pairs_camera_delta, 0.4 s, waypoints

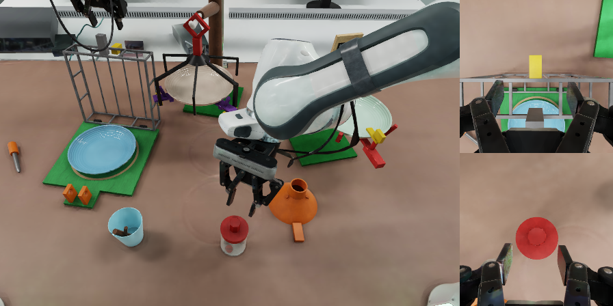R 25 115 653, -22 87 44, -88 -37 30, 48. L -345 -361 838, -1 48 88, 99 13 -6, 69. Camera 728, 3 -65 -76

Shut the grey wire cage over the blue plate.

R: position x=+0 y=-1 z=+0 rotation rx=+0.1 ry=+0.0 rz=+0.1 grip=-1 | L: position x=-2 y=+38 z=+74 rotation rx=-0.6 ry=+0.4 rz=-0.3 grip=-1
